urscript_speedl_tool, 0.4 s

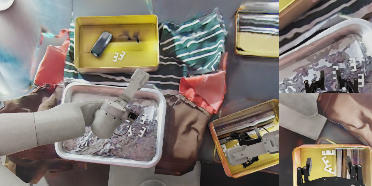R 303 898 4, -38 91 -14, -34 0 94, 69. L -42 936 140, 14 96 25, 86 0 -50, 23. Camera 1000, 0 98 21, 100 0 0

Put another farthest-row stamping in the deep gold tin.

speedl(in_tool([0.000, 0.000, 0.000, 0.00, 0.00, 0.00]), a=5) # right
rq_move(2) # right
speedl(in_tool([-0.021, 0.012, 0.004, -0.02, -0.01, 0.02]), a=5) # left
rq_move(173) # left
